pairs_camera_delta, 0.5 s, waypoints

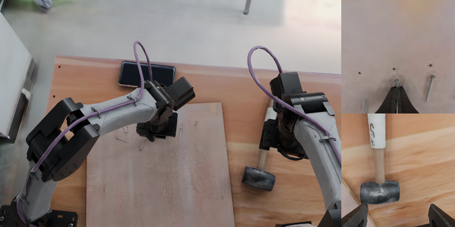R 274 84 943, 14 38 92, 95 20 -22, 60. L -36 54 1082, -1 35 94, 99 10 -3, 0. Camera 1064, 0 -34 -94

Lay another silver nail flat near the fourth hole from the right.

R: grip=+1 | L: position x=-7 y=+10 z=+11 rotation rx=-1.6 ry=-1.7 rz=+0.6 grip=+15
